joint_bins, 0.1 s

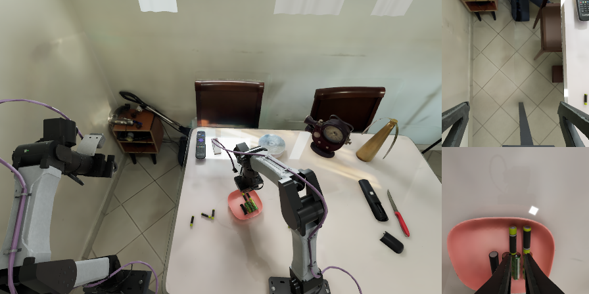R joints 26 117 87 -59 0 0, 349 -143 61, 2 0 -100, 43 -90 1, 12. L joints 13 74 90 -78 5 12, 277 356 305, 48 1 -88, -1 -100 -2, 90. Camera -109 -49 885, 64 2 -76, 4 -100 0

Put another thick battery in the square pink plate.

123 123 122 130 128 119 36 128 128 128 128 128 128 255
